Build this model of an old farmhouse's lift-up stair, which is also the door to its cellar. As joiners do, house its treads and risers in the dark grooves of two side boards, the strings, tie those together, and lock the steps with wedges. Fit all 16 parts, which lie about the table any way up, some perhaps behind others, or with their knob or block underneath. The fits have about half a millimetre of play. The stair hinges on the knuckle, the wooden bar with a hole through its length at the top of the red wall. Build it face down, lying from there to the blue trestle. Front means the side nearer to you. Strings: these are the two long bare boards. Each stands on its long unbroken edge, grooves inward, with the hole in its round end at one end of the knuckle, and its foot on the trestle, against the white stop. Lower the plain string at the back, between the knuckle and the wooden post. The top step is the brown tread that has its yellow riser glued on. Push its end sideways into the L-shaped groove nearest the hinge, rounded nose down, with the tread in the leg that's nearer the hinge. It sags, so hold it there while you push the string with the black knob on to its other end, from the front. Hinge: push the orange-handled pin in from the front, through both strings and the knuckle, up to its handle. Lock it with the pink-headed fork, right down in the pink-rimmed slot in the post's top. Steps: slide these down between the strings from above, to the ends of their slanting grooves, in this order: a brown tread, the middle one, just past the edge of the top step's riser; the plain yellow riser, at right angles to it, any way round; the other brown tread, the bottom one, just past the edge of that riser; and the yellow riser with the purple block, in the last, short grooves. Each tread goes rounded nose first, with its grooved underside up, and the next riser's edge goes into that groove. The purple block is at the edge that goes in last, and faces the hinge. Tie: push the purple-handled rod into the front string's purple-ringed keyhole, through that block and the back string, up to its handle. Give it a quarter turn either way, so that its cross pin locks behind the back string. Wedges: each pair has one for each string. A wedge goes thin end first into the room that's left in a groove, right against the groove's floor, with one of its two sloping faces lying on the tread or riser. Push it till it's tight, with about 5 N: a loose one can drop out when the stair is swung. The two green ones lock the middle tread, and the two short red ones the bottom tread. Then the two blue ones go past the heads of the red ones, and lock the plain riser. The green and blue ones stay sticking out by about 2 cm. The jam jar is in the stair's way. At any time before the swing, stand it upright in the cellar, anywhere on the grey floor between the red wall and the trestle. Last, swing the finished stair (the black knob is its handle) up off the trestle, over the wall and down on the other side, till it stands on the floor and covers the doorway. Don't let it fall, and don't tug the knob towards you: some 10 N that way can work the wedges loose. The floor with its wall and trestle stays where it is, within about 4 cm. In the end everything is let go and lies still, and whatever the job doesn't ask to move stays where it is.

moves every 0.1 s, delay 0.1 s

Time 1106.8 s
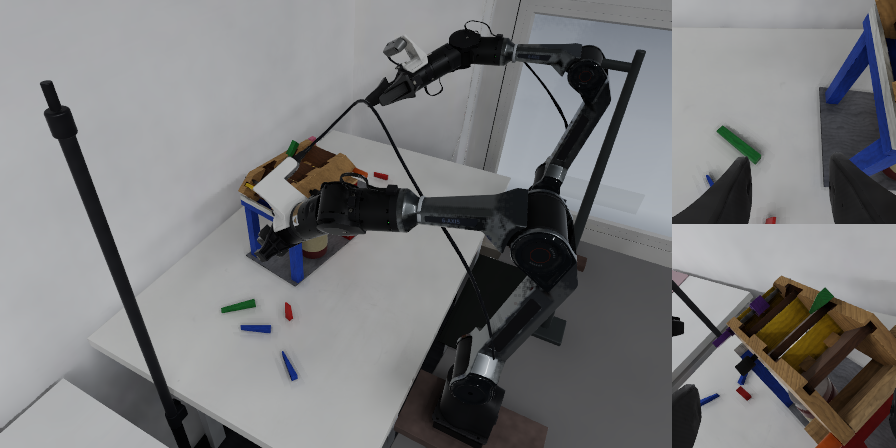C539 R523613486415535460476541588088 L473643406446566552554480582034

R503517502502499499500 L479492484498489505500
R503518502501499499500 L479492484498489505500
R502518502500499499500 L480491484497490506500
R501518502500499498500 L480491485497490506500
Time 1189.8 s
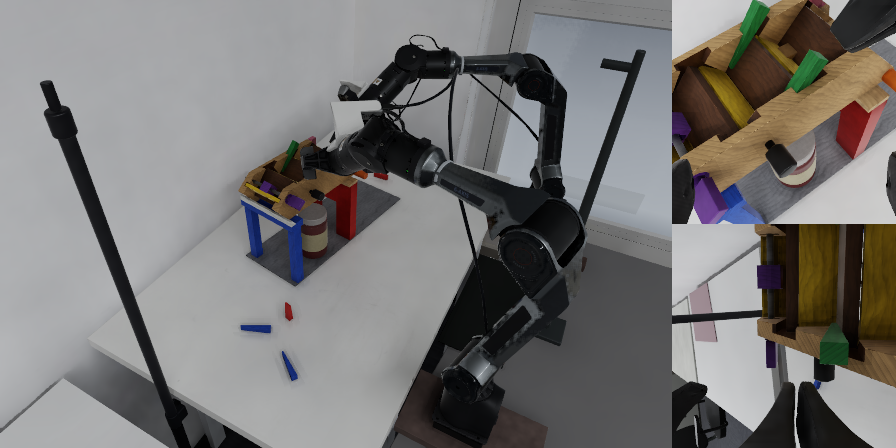C539 R500625462434552446533585541000 L499627436470561573594508532088

R501500498
hold
hold
hold
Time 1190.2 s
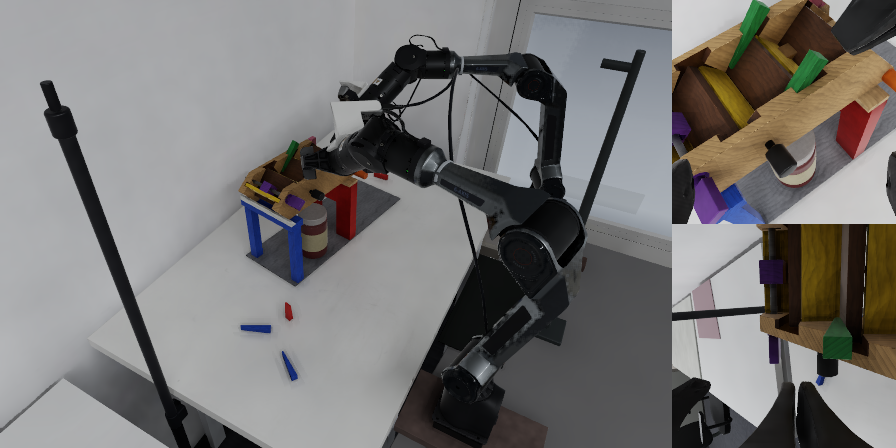C539 R500625462434551445534585540000 L499627436470561573594508532088

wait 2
R499502503
R498504506
R497506507500499501500
R497506507
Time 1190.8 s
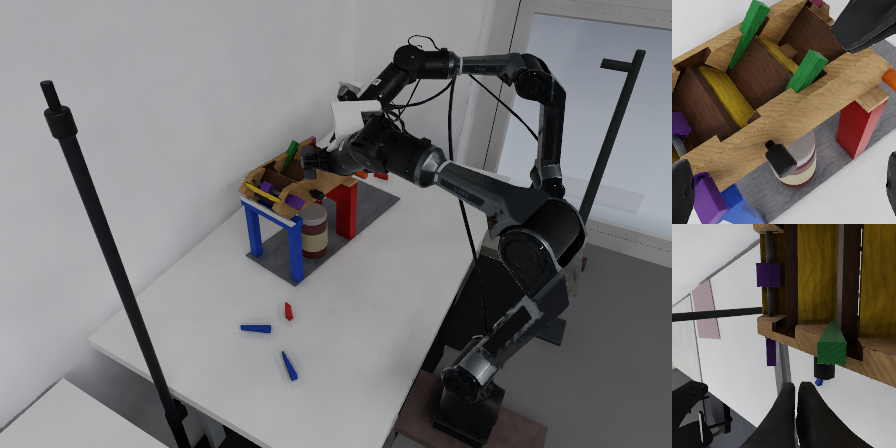C539 R499626463434551445533586540000 L499627436470561573594508532088

R497507506
R498507506499499500500
R498507505
R500505503
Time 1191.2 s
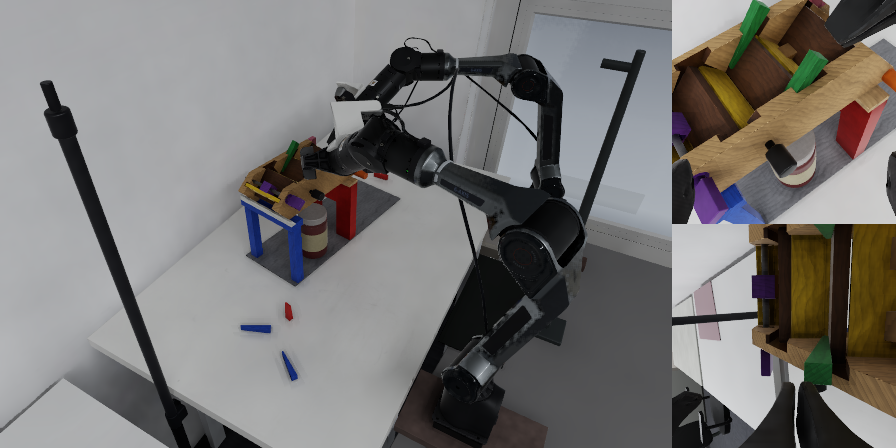C539 R498627466434550444532586540000 L499627436470561573594508532088

R501504501
R502503499
R502502498
R502502498
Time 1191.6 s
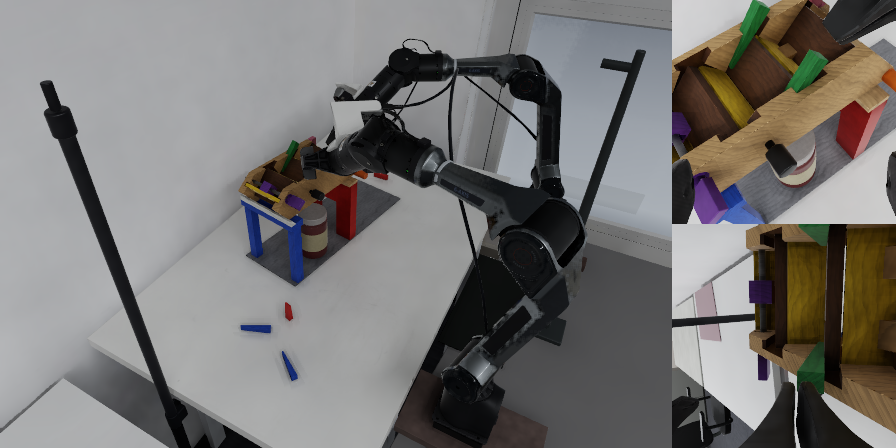C539 R498628466434550444532586540000 L499627436470561573594508532088

R502502498
R502502498
R502502498
R502502498
R502502498
R502502498
R502501499
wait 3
R499500500
R498502501501500500500
R496503503
R495503503502501501500
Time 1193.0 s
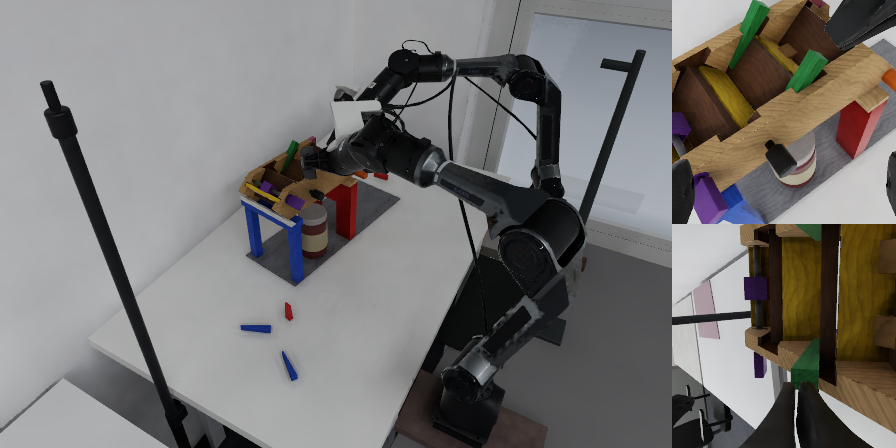C539 R498629466435551444533586539000 L499627436470561573594508532088

R496501503
R497499503
R497498503
R497498503
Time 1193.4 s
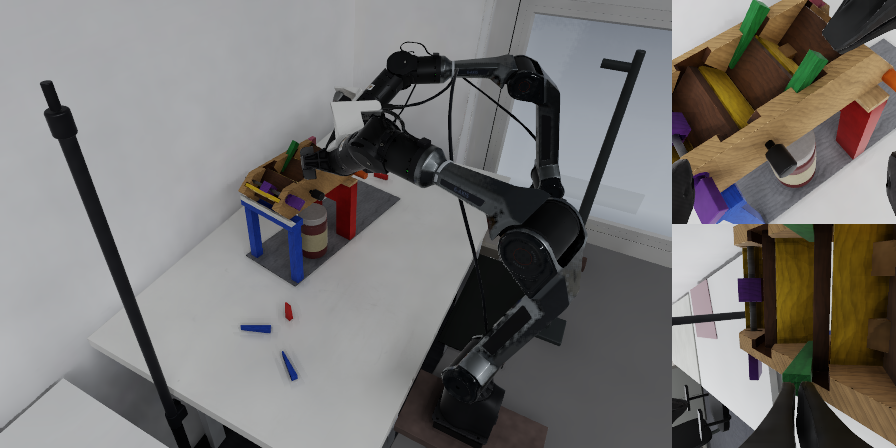C539 R498630466435551444533586540000 L499627436470561573594508532088

R497498503
R497498503
R497498503
R497498502
R498498502
R499499501
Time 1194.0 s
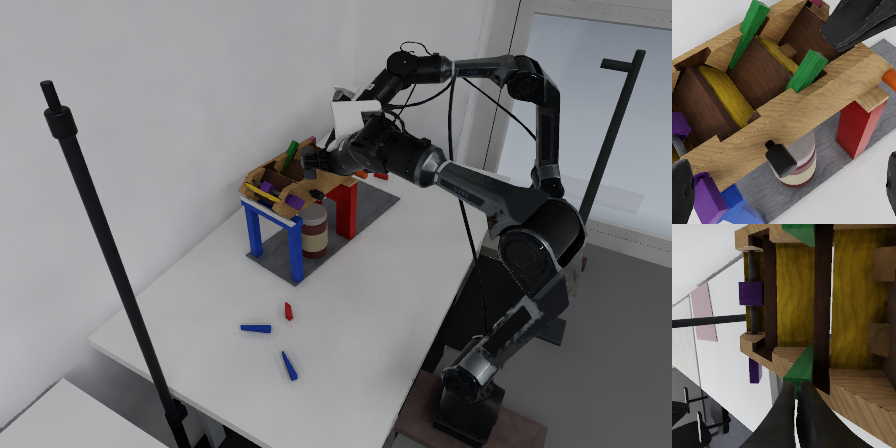C539 R497630467434551444532586540000 L499627436470561573594508532088

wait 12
R498500498
R497501497
R496503496
R496505495
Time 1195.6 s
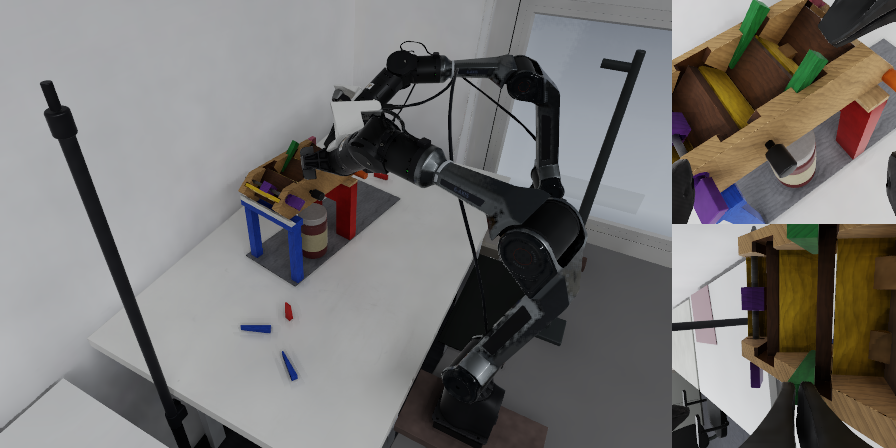C539 R496629467433550445532586540000 L499627436470561573594508532088

R497506494
R498505493
R499505493
R500506493
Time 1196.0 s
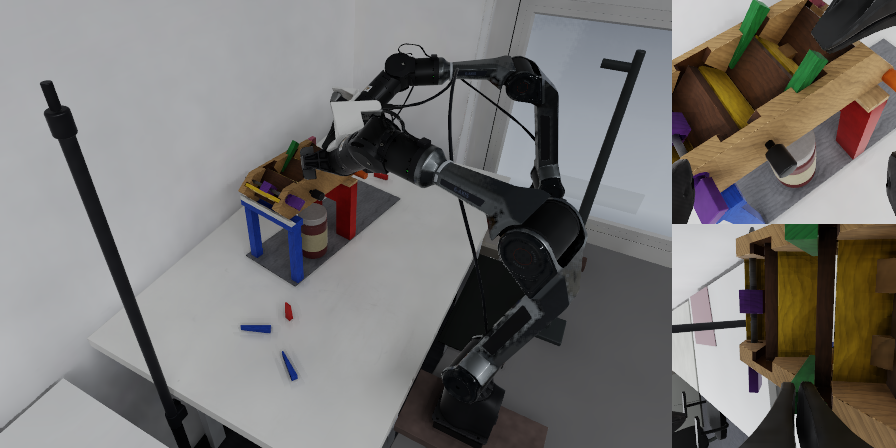C539 R495630466433550446531586541000 L499627436470561573594508532088

R500506495
R501506496
R501505497
R501505497
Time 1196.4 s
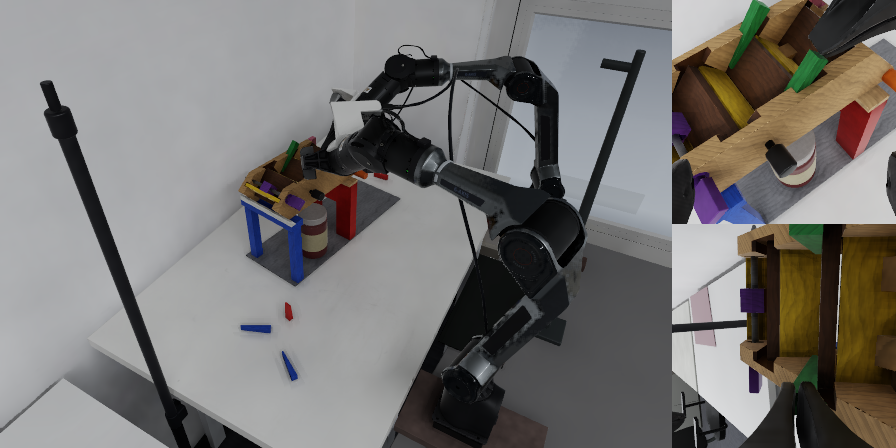C539 R495631466433550446531586541000 L499627436470561573594508532088

R501505497
R501504497
R501505497
R501504497
R501503497
R501503498
R501503498
R501503498
R501503498
R500503498
R500502498
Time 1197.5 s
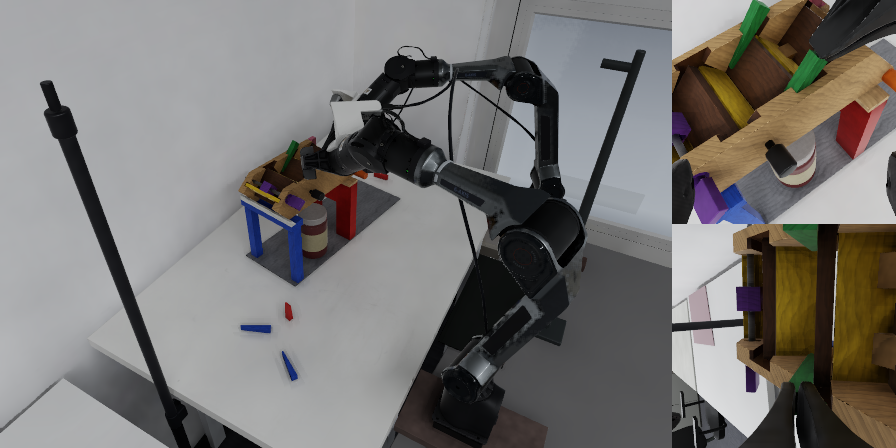C539 R495631465433551446532586541000 L499627436470561573594508532088

R500501498
R500501498
R500501498
R500501498
R500501498
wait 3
R501503497
R501506496500499498500
R501508495
R501510493500498497500
R502512492500497497500
R502514491500497496500
R502514491500497496500
R502513491500497497500
R502513491500497497500
R502513492500497497500
R502513491500497497500
R502513492500497497500
R502513492500497497500
R502513491500497497500
R502513492500497496500
R502513492500497496500
R502513492500497497500
R502513492500497497500
R502513492500497497500
R502515491500497496500
R502516490500497496500
R502516490500497496500
R502516490500497496500
R502516490500497496500
R502516490500497496500
R502515490500497496500
R502514490500497496500
R502515490499497496500
R502515490499497496500
R502515490500497496500
R502515490500497496500
R502515490500497496500
R502515490500497496500
R502515490499497496500
R502515490500497496500
R501511493500498497500
R501507495500499498500
R501504497500499499500
R500501499500500500500
hold
R500502499
R500502499
R500502499
R500502499
R500502499
R500502499
R500502499
R500502499
R500502499
R500502499
R500502499
R500502499
R503498503
R506494506
R509491510
R512488513
R512488511
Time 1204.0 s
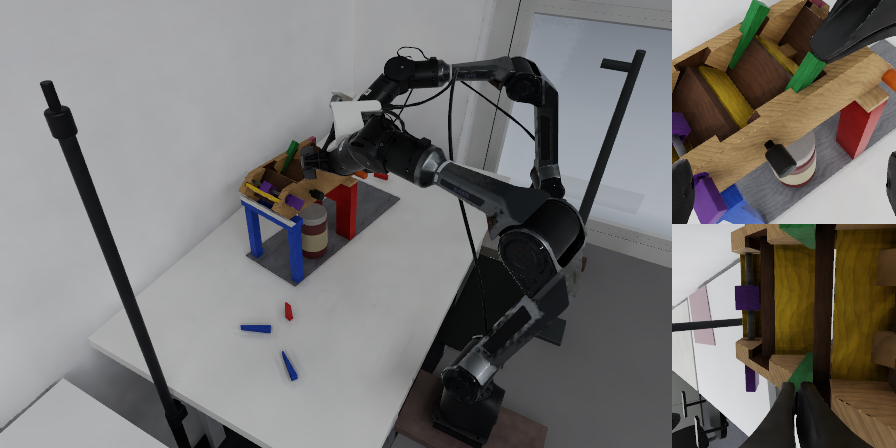C539 R496632465435551444533585540000 L499627436470561573594508532088

R509487510
R506486509
R505487509
R505488509
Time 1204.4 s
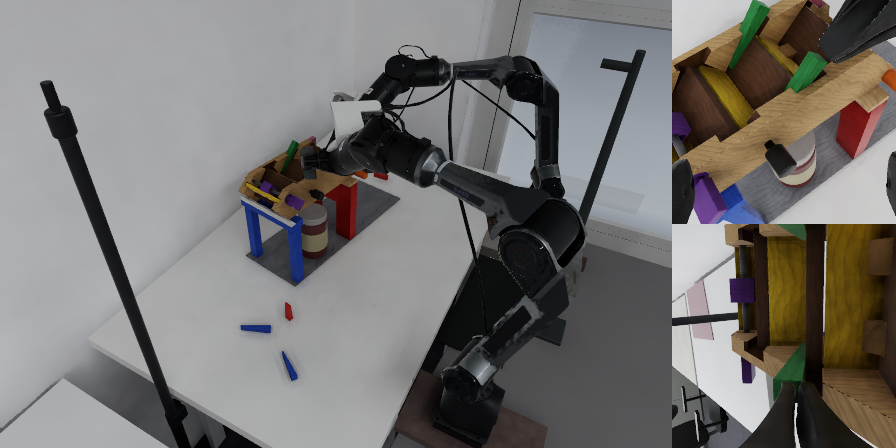C539 R497632465435552444534585540000 L499627436470561573594508532088

R505488509
R505488509
R505488509
R505488509
R504490507
R502494504
R501498501
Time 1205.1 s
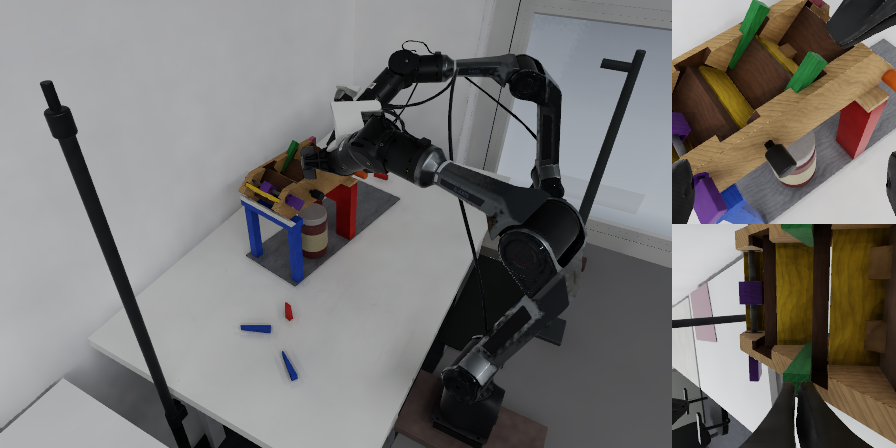C539 R498629467434551445532586540000 L499627436470561573594508532088

hold
hold
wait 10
R504497504502499503540 L492502498502496501460
R508494507505497506540 L483503497503492502460
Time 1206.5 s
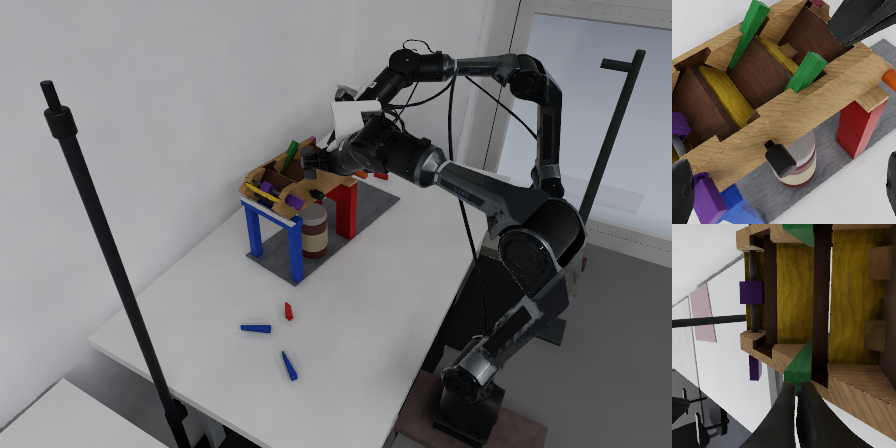C539 R498629468434551445532586541011 L499626436470561573594508532074

R512492511509496509540 L473505493505486502460
R514490512510495512540 L465506490506482503475
R517490513512494514540 L460507486507479504488
R518489514513494515528 L457506483508478505500
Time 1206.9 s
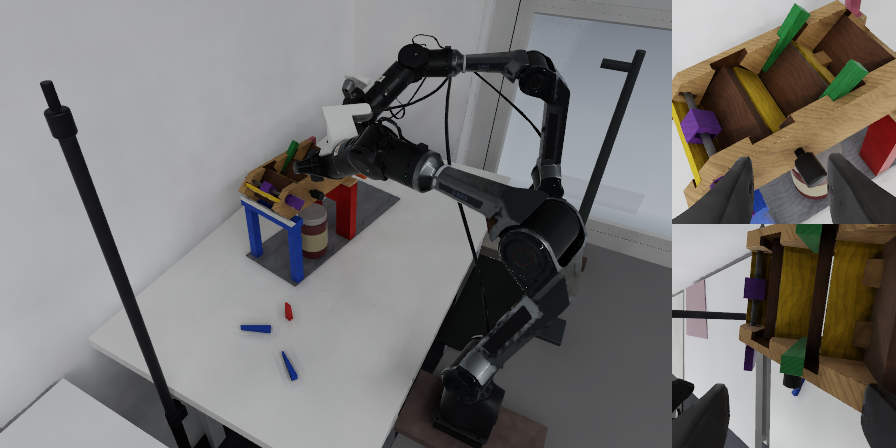C539 R503626471432550447522584550069 L492628435460557572589508544032

R519490515514495516511 L456504481509478506500
R518491515514496516500 L457502479510479507500
R518493515514496515500 L459499477511479509500
R517494515514496515500 L461497476512480510500
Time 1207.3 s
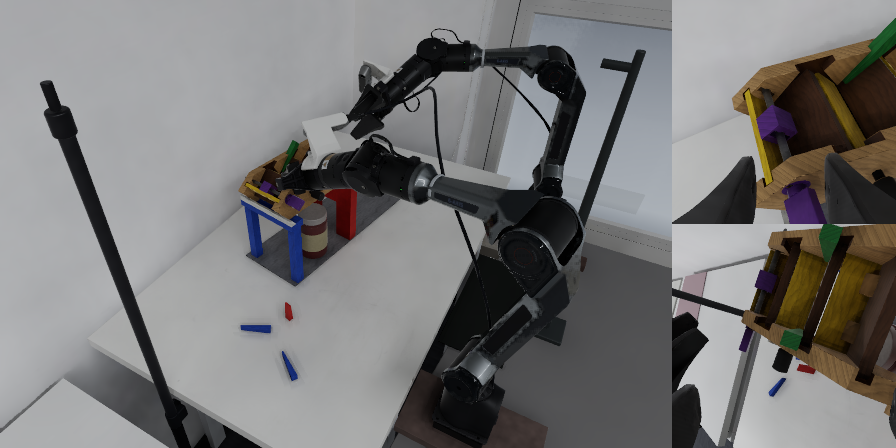C539 R511622476427546449504577564088 L480630431442548566577507563030

R517496514515496514500 L464493475513481512500
R517498513515497514500 L467490474513483513500
R516499513515497513500 L471488473514484514500
R516501513515498513500 L474486473516485515500
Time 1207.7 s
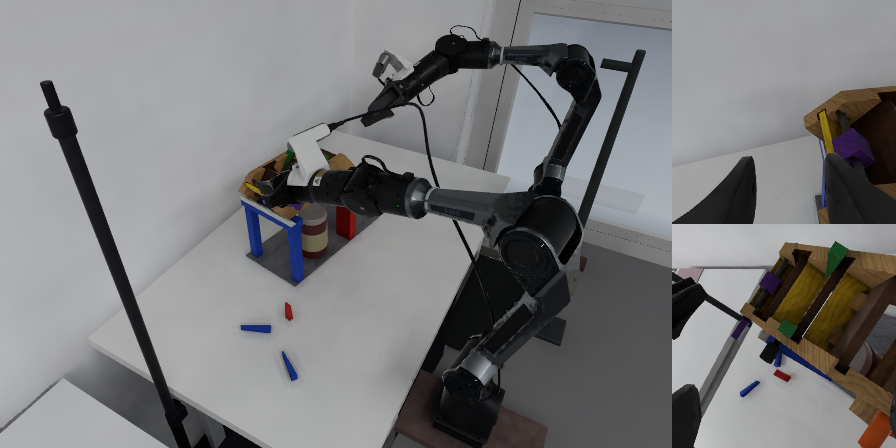C539 R519618480421541454486561578088 L469629425424531557561502580030

R516502512515498513500 L479487472516488517500
R516503512515498512500 L483487472515490518500
R513504510513499510500 L488502475508494516500
R510506509511499508500 L492516478502498513500
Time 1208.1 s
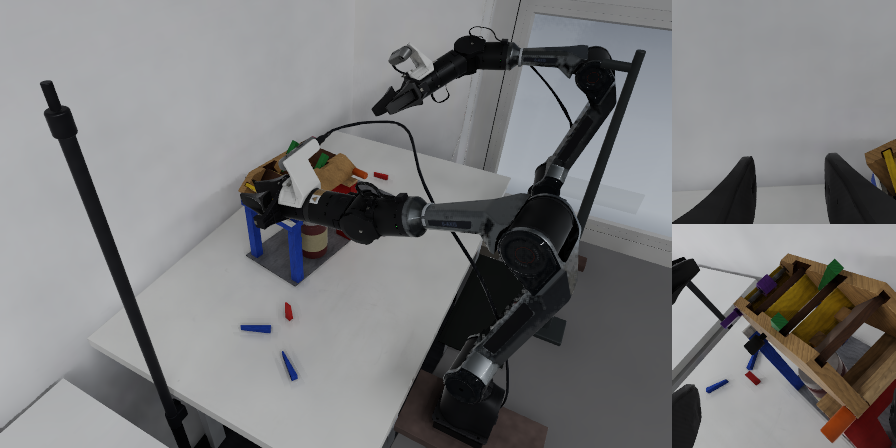C539 R527617483417537459475541588088 L462629417414513549549496587030

R506507507508499506500 L495521484498500510500
R503508506506499504500 L499526489494503506500
R502509506504500503500 L502529491492504504500
R502509506503500502500 L503532492491505502500
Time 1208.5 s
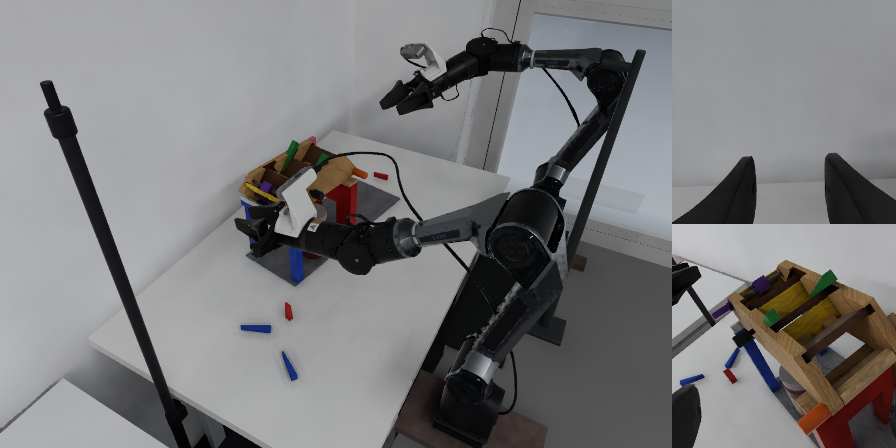C539 R531616485414535462471528591088 L460641411413513548549502587030

R499509504 L506535492491506501500
R496509503 L508535493492507500500
R494510502497500498500 L510535494493507499500
R493510502496500498500 L513535495493508497500
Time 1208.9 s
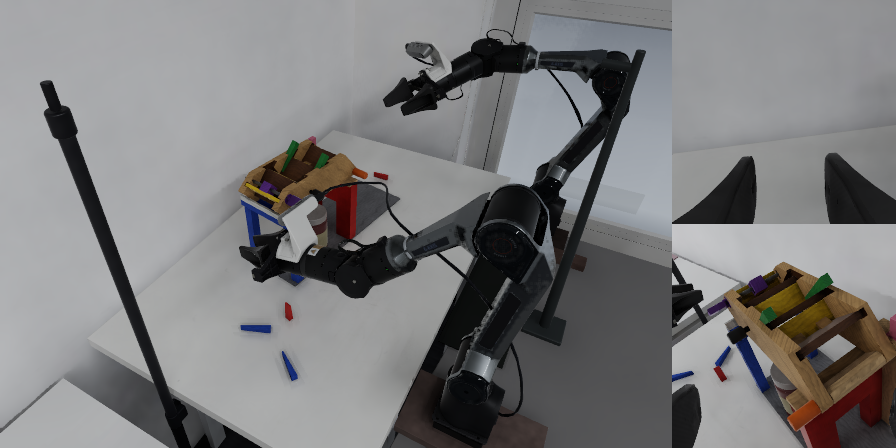C539 R532616485413534463470524592088 L462655407417522550553509584030

R493510502496500498500 L516535495494508496500
R493510502496501497500 L517535495495508496500
R493510502496501497500 L520535495496509495500
R494510502495500497500 L522534495497509494500
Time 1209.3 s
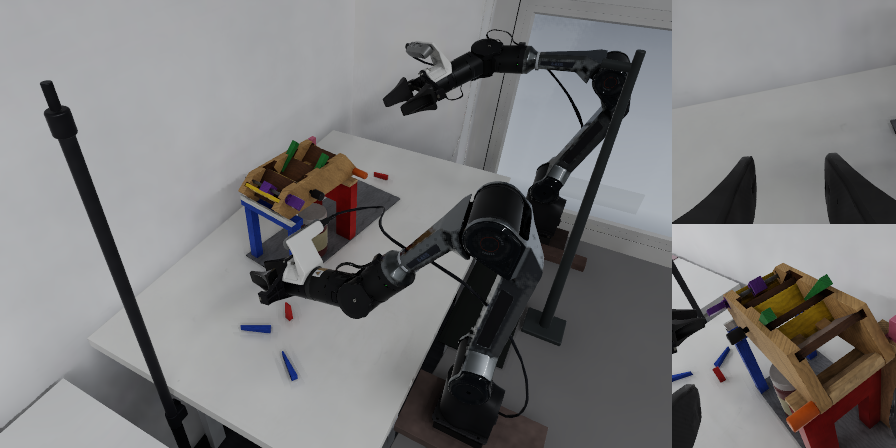C539 R532616486413533464471523593088 L467668404422533553559510580030

R494510501496500497500 L524534496497509493500
R494511501496500497500 L526532497498509492500
R494511500496499497500 L526528498499508493500
R494511500496499497500 L524522499500507493500
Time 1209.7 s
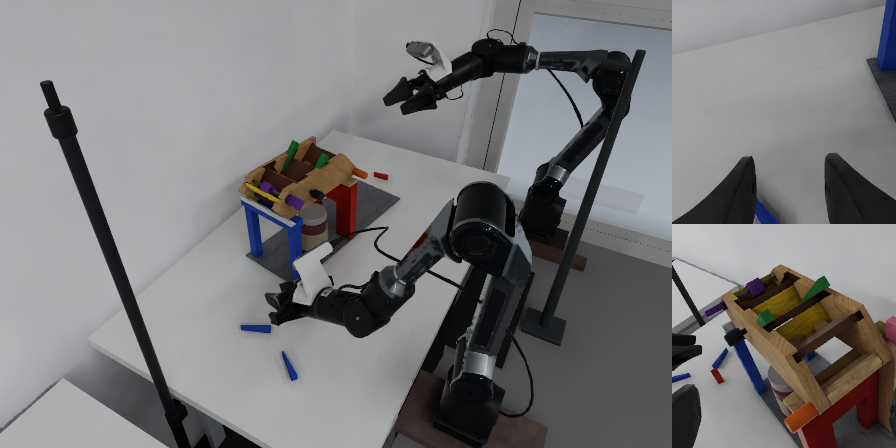C539 R532616486413533464471523593088 L475679402430543557566508575030

R494510501496500497500 L520518500501506495500
R494511500495500497500 L514510501502504497500
R494511501495500497500 L513508501502504497500
R493511501495500497500 L513507501502503497500
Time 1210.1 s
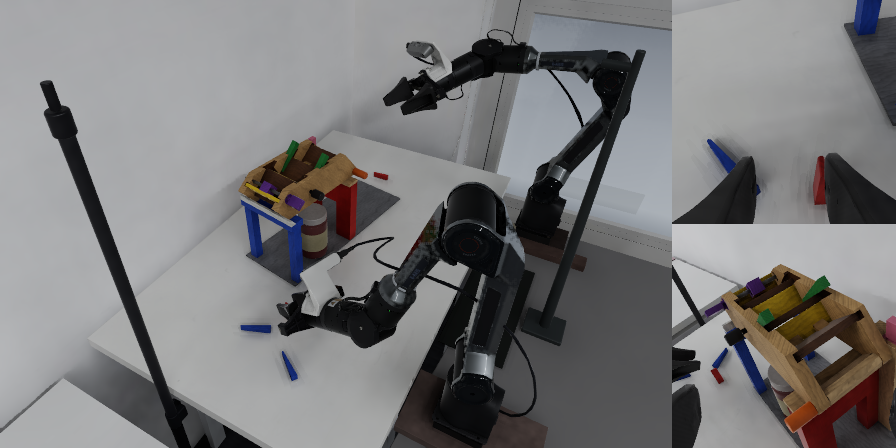C539 R532616486413533464471523593088 L479683401434546559569505572030

R493510501496499497500 L514508501502503497500
R493510501496499497500 L514508501502503497500
R493510501496500497500 L513507501502503497500
R493510501496499497500 L513507501502504497500
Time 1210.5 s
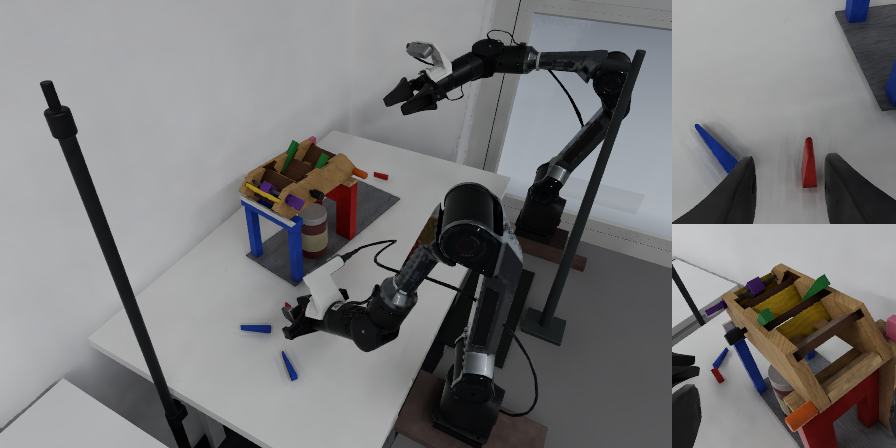C539 R532616486413533464471523593088 L481685401436548560570503572030

R493510501496499497500 L513507501502504497500
R493510501496500497500 L512506501502503497500
R493510501496499497500 L510503502502502498500
R493510501496499497500 L508502502
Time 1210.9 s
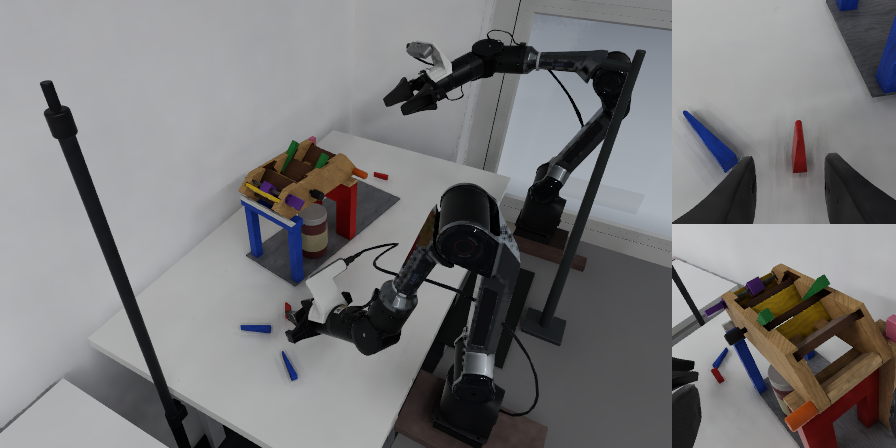C539 R532616486413533464471523593088 L483687401439550561571501570030

R493510501496499497500 L507501502
R493510500496499497500 L506501501
R493510500496499497500 L506501501
R493510501496499497500 L506501501
R493510501496499497500 L507501502
R493510500496499497500 L507501502
R493510500496499497500 L505500502
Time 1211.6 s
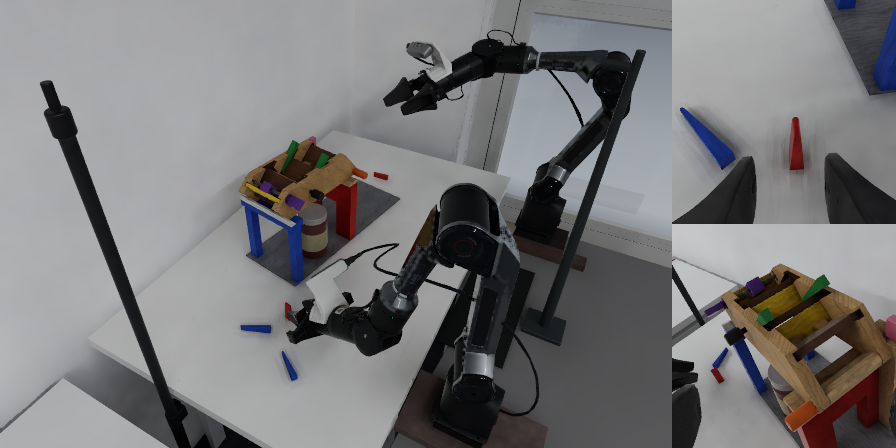C539 R532616486413533464471523593088 L484687401439550562571500570030

R493510501496499497500 L504500502
R493510500496499497500 L504500501
R493510500496499497500 L504500501
R493510500496499497500 L504500501
R493510500496499497500 L504500502
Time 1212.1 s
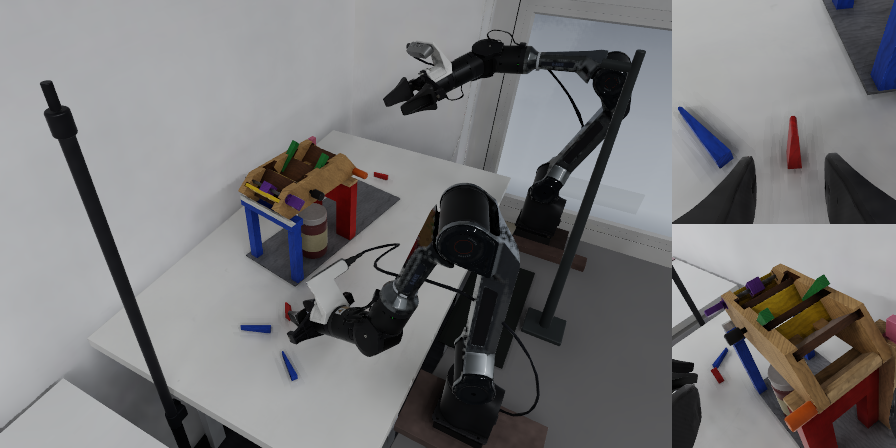C539 R532616486413533464471523593088 L484687401439550562571500570030

R493510501496499497500 L504500501
R494509500496499497500 L503500501
R495507500497500498500 L503500501
R496505500 L503500501
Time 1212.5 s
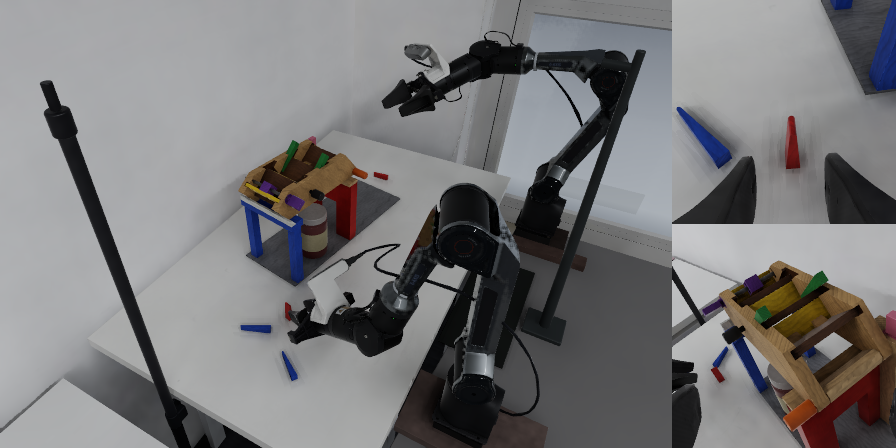C539 R531617486413534464471525592088 L484687401439549562572500570030

R497504500 L503500501
R497505499 L503500501
R497505499498499498500 L503500501
R497505499 L502500501
R497505499498499498500
R497505499
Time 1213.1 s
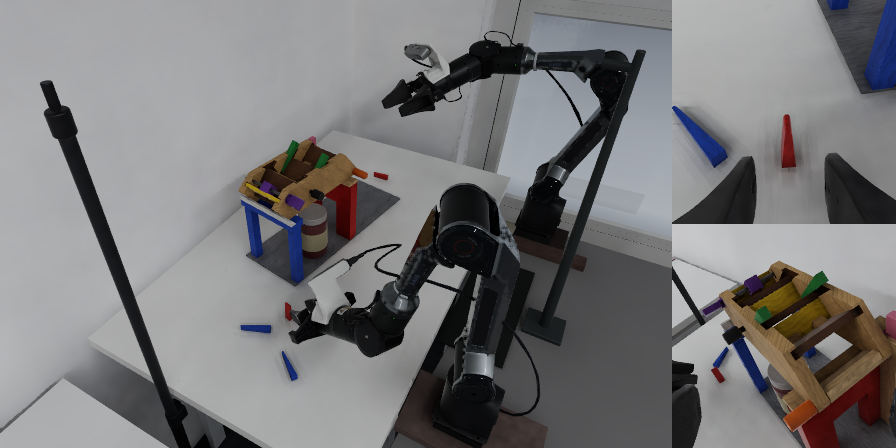C539 R531617486413534464471525592088 L485687401440549563572499569030

R497505500
R497504500
R497504500
R496505500
R496505500
R496504500
R497504500
R497504500
R497505500
R497504500
R496504500
R496504500
R497504500
R497504500
R497504500
R497504500 L494505506
R497504500 L489510512500498500500
R497504500 L484511516
R498502499 L481506517500497503500
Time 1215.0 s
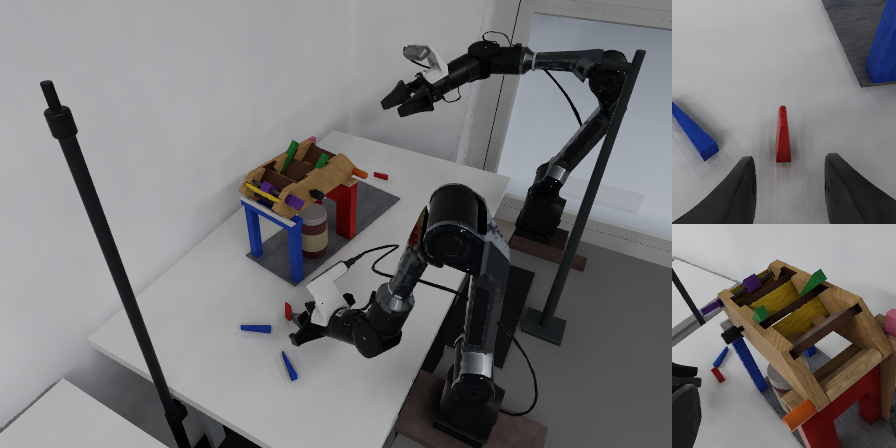C539 R531618487413534464472526592088 L484691403441551562571496571030

L482503515500498504500
L487499511500499504500
L488498510500500504500
L489497510500501504500
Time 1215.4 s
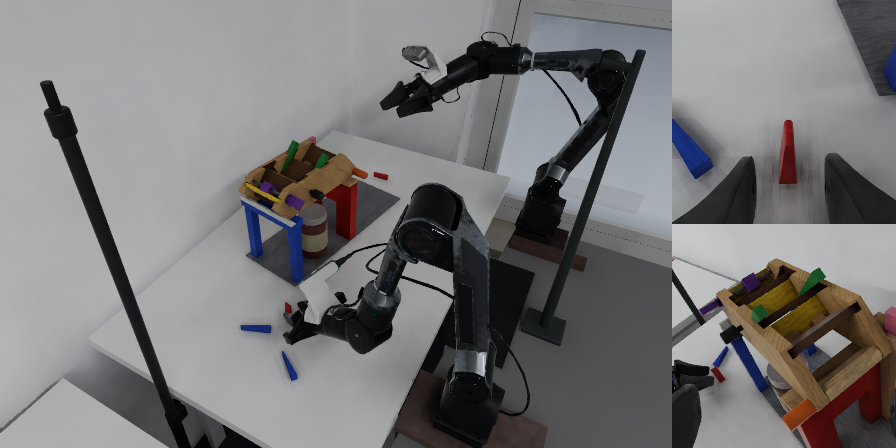C539 R530618487413534464472527592088 L481694406439551560569497573030

L489497510500501504500
L489496510500501504500
L489496510500501504500
L489496511501502504500
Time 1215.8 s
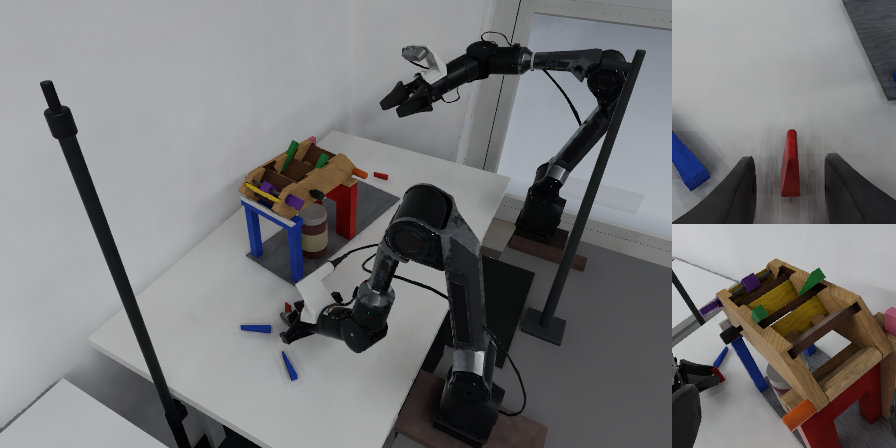C539 R530618487413534464472527592088 L479695407439551560568497573030

L491495510501502504500
L493493508501502504500
L495492507500501504500
L495491506500501504500
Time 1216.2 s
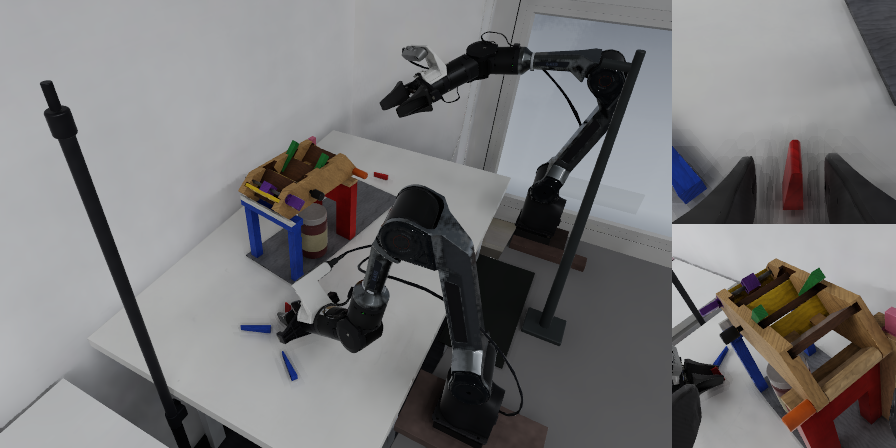C539 R530618487413534464472527592088 L478697409439551560569497573030

L495491506500501504500
L495492505500502504500
L495492505500502504500
L495491505500502504500
L495491505500502504500
L495491505500502504500
L495491505500502504500
L495491505500501504500
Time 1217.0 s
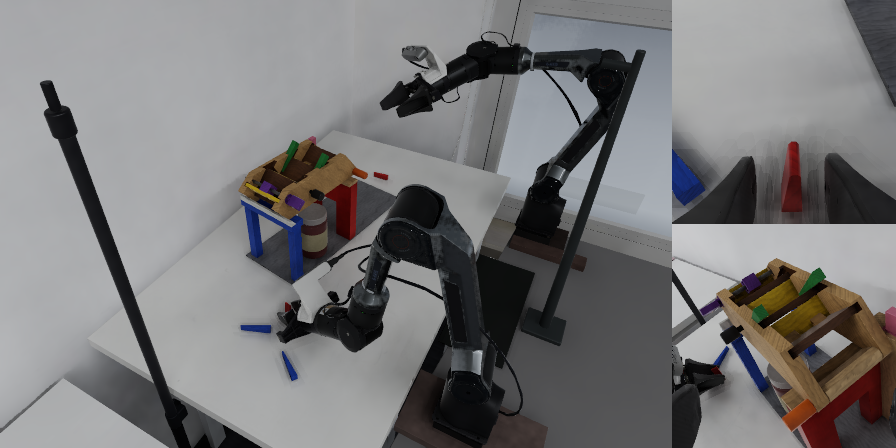C539 R530618487414534464472527592088 L477697409438551560568497573030

L497493504500501503500
L498494503
L498495502
L498495502
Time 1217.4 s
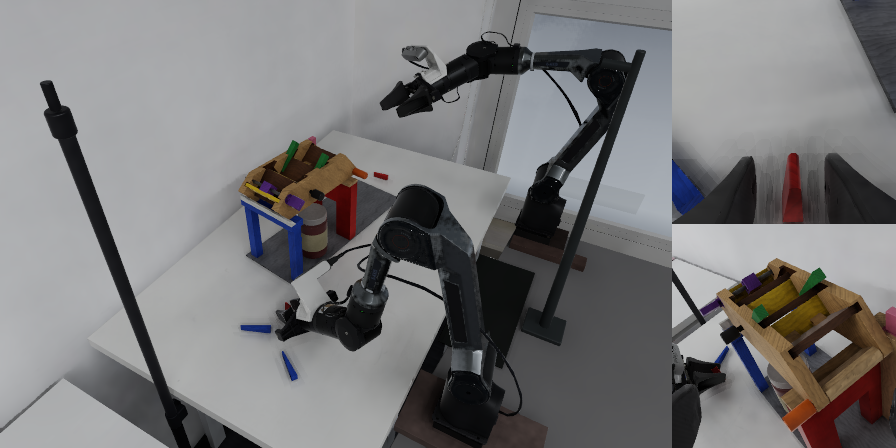C539 R530618487414534463472527592088 L477696410438550561569498572030

L499495502
L499495502
L498495502
L498495502
L499495502
L499495502
L499495502
L498495502
L498495502
L499495502
L499495502
L499496502
L499496501
L499497501
L499497501500500501470
L499497501500500501470
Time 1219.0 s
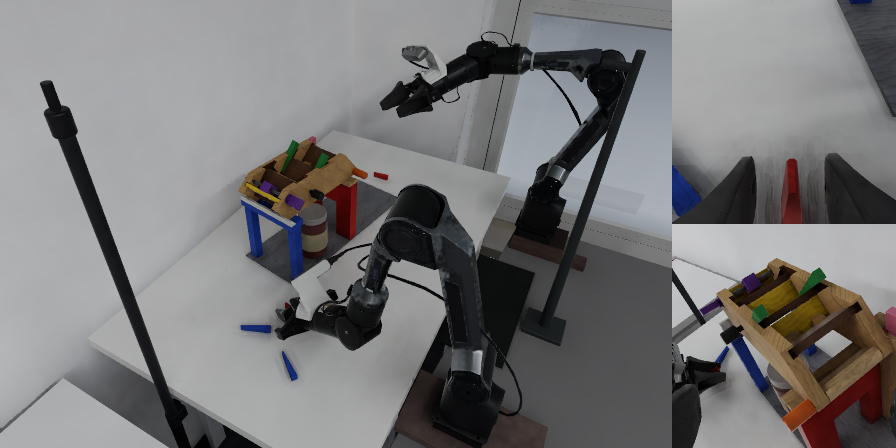C539 R530618487414534463472527592088 L477696410438550561569498572016

L499497501500500501484
L499497501500500501494
L499497501500500501494
L499497500500500501494
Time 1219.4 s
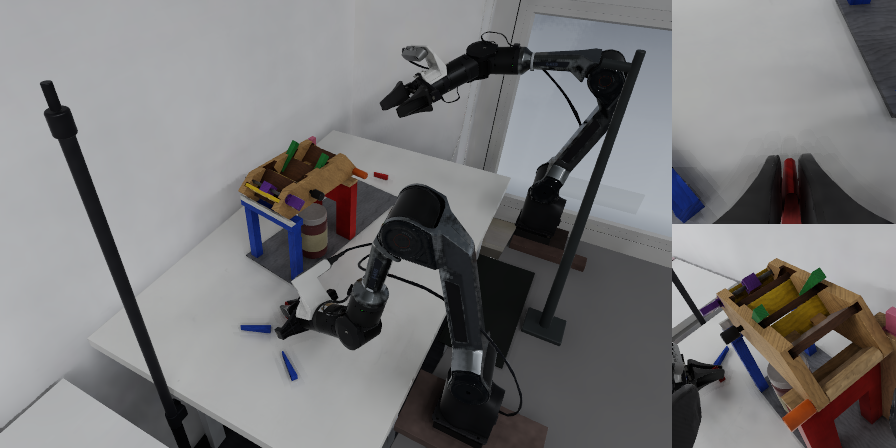C539 R530618487414534463472527592088 L477695410438549561570499572007

L499491500
L499484500
L500480500
L501479500
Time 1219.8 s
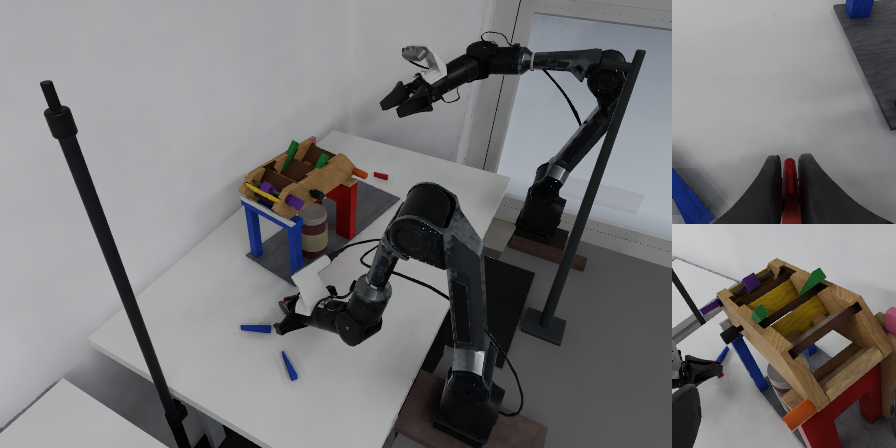C539 R530618487414534463472527592088 L476691410437548561569500572007

L501488500
L501495500
hold
hold
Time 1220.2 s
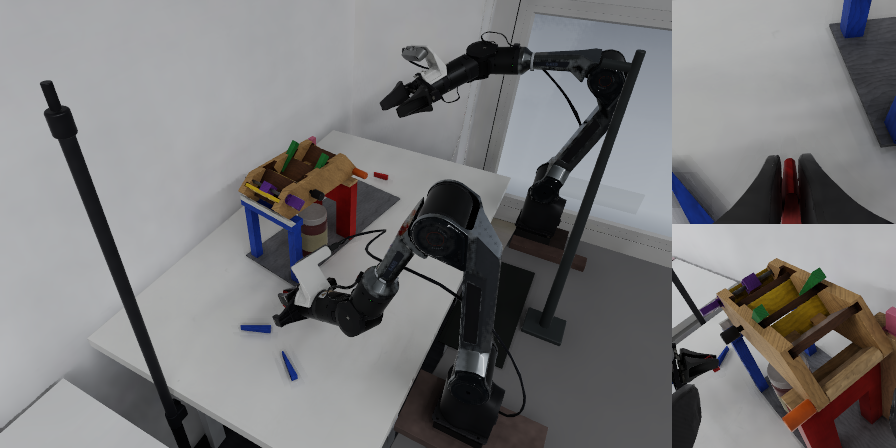C539 R530618487414534463472527592088 L476687410437548561570500572007

hold
hold
hold
hold
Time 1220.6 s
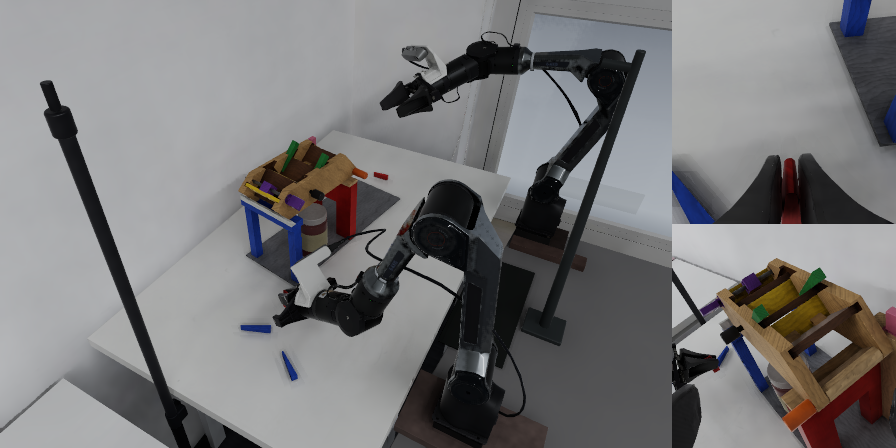C539 R530618487414534463472527592088 L476687410437549561570500572007

hold
hold
hold
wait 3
R498500498495501499460 L490492499501496500494
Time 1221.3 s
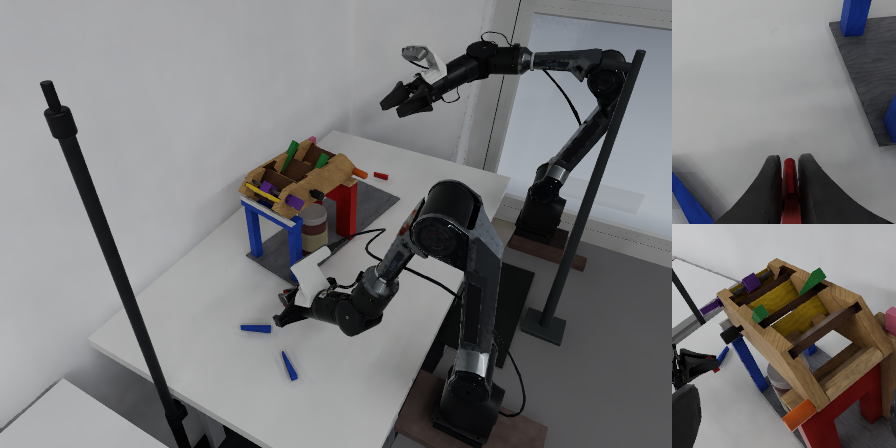C539 R530618487414534463472527592088 L476687410438549561570499572007

R496499495491502497460 L480483499503492500494
R495497493488503495460 L473472500506488499494
R493495492486505494479 L471466500508485499494
R494495494488505495492 L477471500507487499494
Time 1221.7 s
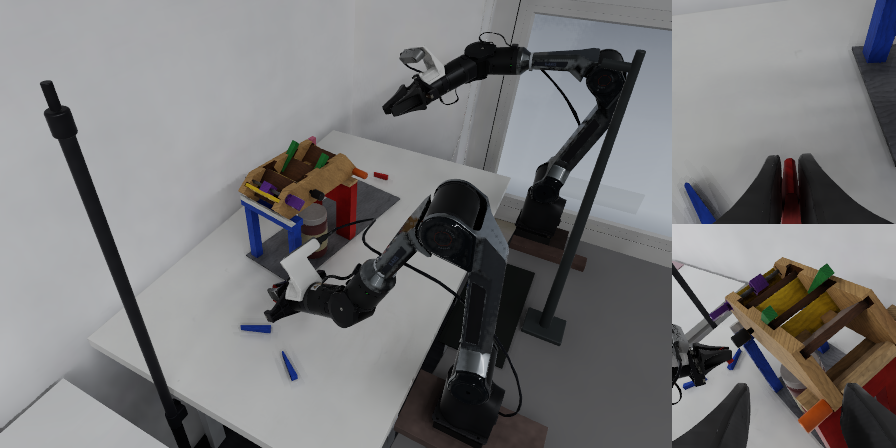C539 R530618484415534461474537589038 L470682410433547557564497577007

R493497495488505494500 L481469501508488498494
R492497496488505494500 L482465502510488497494
R492496496488506494500 L483465503510488497494
R492495496488506494500 L486461504512488497494
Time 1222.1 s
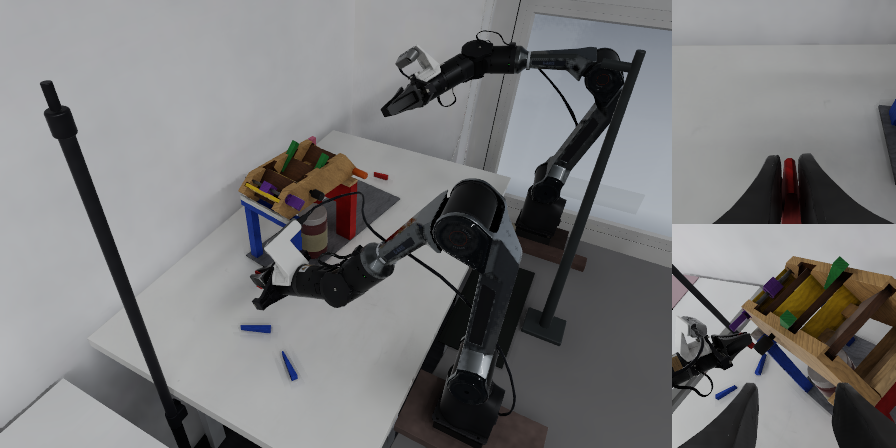C539 R527617480416535458481553582034 L462670411425544550550488586007

R491495495487507493500 L488459505514489496494
R492495496489506494500 L491463505513491496494
R492495496488507494500 L494461507514491496494
R491494495487507494500 L497458509515492495494
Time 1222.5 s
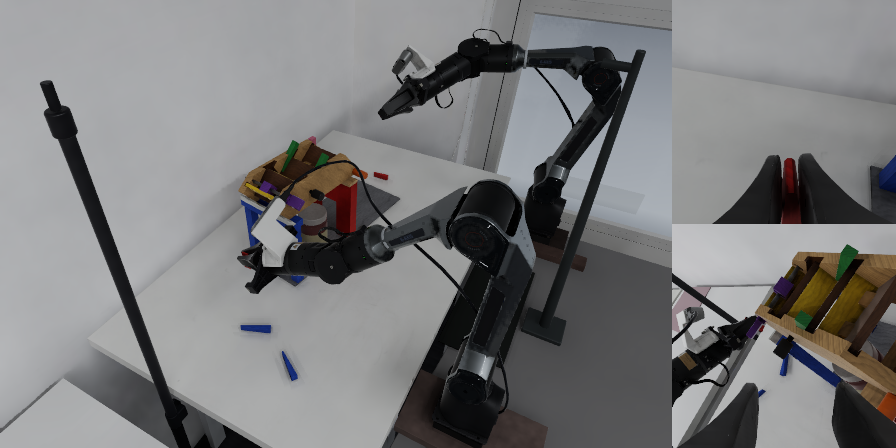C539 R526616477417536457489565575034 L458660413422541546540476589007

R492494497489507495500 L499464508513493496494
R492494497489507495500 L502461509514494495494
R491493496488507495500 L505459510515495494494
R492493497490507496500 L505464509513497495494
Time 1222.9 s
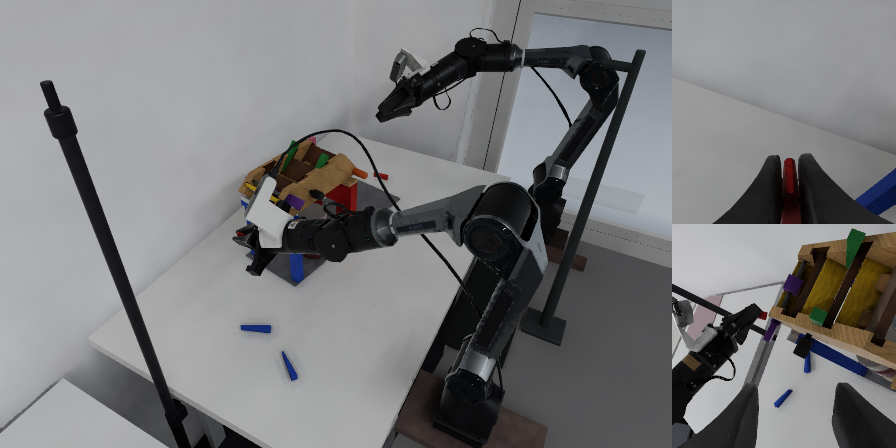C539 R523614474418536455499578563033 L458647417420539545529459587007

R491492496489507495500 L508462510515497495494
R491491495488508494500 L511461511516497494494
R492492497490507496500 L510466510513499495494
R492491496489508495500 L513466512514499494494
